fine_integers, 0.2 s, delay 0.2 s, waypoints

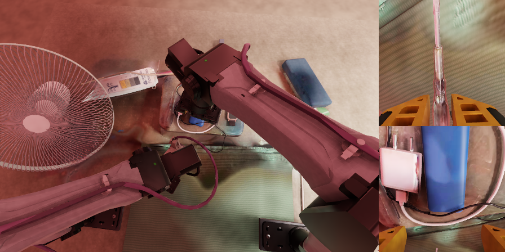R 323 5 75, 7 7 -100, -22 -97 -8, 64. L 137 87 -5, -1 2 -100, -41 -91 -2, 15. Camera 153 1 544, 26 5 -96, 11 -99 -3
32336,528,7528,-30466,3492,-933,6370,13660,8684,-537,-30509,6616,244,1504

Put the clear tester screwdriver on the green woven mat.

33039,1368,6433,-30400,3490,-1003,6434,13271,6679,-1631,-31215,6384,-658,977
